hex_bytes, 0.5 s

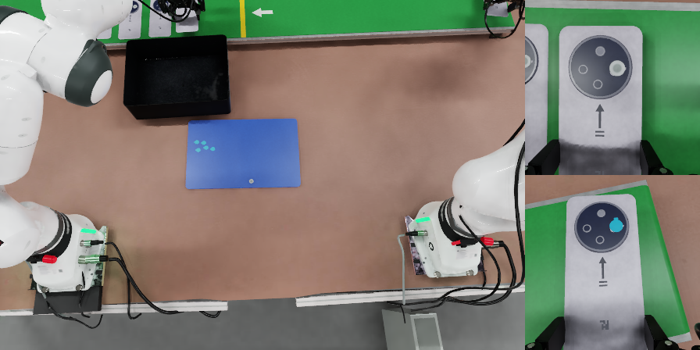R 770 926 876, 4 94 33, 99 1 -13, 74. L -250 951 856, -2 99 11, 100 1 8, 73. Camera 1029, 0 95 31, 100 0 0

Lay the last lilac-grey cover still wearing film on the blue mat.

8008008008008008005417E28028AD8018007F5541
